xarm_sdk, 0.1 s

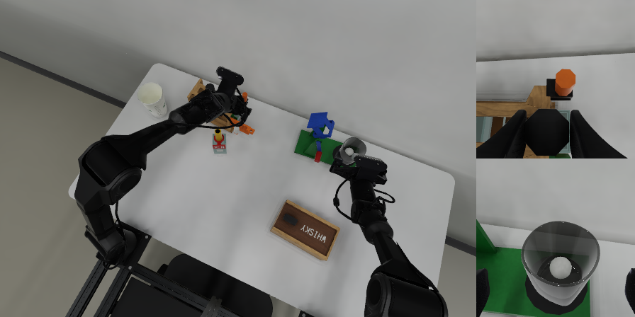R 508 -232 108, 84 16 -52, 18 -98 0, 99. L 516 178 157, 64 -3 -77, -6 -100 -1, 28. Camera 109 -19 869, 31 14 -94, 42 -91 0
right.set_servo_cartesian([507.8, -232.0, 108.0, 179.8, -59.0, 10.7])
right.set_gripper_position(843)
left.set_servo_cartesian([516.5, 178.4, 156.6, -179.1, -39.5, -4.0])
left.set_gripper_position(239)

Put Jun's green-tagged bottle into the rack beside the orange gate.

right.set_servo_cartesian([507.9, -231.9, 107.8, 179.9, -59.0, 10.6])
right.set_gripper_position(850)
left.set_servo_cartesian([517.3, 194.2, 155.7, -178.6, -39.1, -4.2])
left.set_gripper_position(0)
